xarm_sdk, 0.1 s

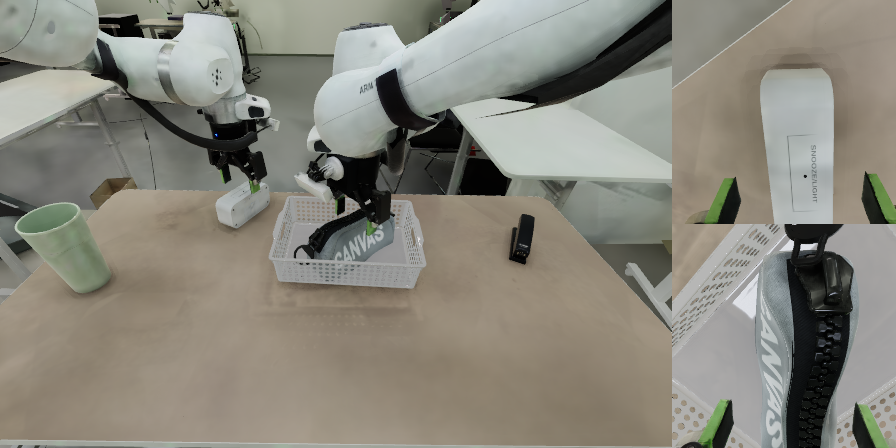R 528 -36 85, 0 0 -100, 74 67 0, 81. L 665 229 80, 0 0 -100, -49 -87 0, 82. Camera 26 8 485, 78 -1 -63, 0 -100 2
right.set_servo_cartesian([527.9, -36.4, 85.2, -179.9, 0.2, 132.1])
right.set_gripper_position(842)
left.set_servo_cartesian([665.3, 229.4, 79.8, 179.9, 0.2, -29.4])
left.set_gripper_position(850)

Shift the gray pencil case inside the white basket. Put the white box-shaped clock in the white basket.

right.set_servo_cartesian([528.6, -35.8, 75.1, -180.1, 0.2, 131.9])
left.set_servo_cartesian([666.4, 229.2, 69.1, 180.1, 0.2, -29.4])
